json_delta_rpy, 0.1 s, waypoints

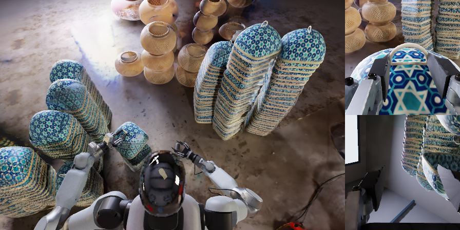R 501 -19 318, 57 82 -1, -82 56 -14, 59. L 483 306 517, 77 -59 -21, -61 -79 -3, 41. Camera -92 -34 1604, 55 3 -83, 5 -100 0

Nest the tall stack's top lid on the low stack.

{"right": {"position": {"x": 0.1, "y": -0.3, "z": -0.1}, "rotation": {"roll": 0.0, "pitch": 0.1, "yaw": 0.1}, "grip": 0.65}, "left": {"position": {"x": 19.6, "y": 0.8, "z": -16.9}, "rotation": {"roll": 0.7, "pitch": 2.4, "yaw": -1.9}, "grip": 0.00}}
